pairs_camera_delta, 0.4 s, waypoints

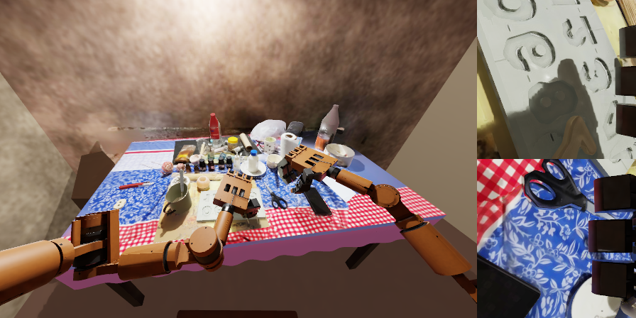R 235 119 706, 2 89 46, -20 45 -87, 43, tips -133 -54 130, -144 -102 127, -120 -130 127, -97 -155 115. L 6 209 715, -14 82 55, -55 -53 65, 73, tips -132 53 134, -164 135 128, -141 164 127, -115 188 116. Base. Camera 637, 1 -82 -57

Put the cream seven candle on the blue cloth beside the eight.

R: position x=+0 y=+0 z=+0 rotation rx=+0.0 ry=+0.1 rz=+0.0 grip=-1 thumb thumb_x=+0 thumb_y=+0 thumb_z=+0 index index_x=+0 index_y=+0 index_z=+0 middle middle_x=+0 middle_y=+0 middle_z=+0 ring ring_x=+1 ring_y=+1 ring_z=+0 | L: position x=-6 y=+14 z=+12 rotation rx=-0.2 ry=-0.2 rz=+0.0 grip=-1 thumb thumb_x=+0 thumb_y=+0 thumb_z=+0 index index_x=-1 index_y=+1 index_z=+0 middle middle_x=+1 middle_y=-1 middle_z=+0 ring ring_x=-1 ring_y=+1 ring_z=+0 | base forward=+0 left=+0 turn_left=+0.0
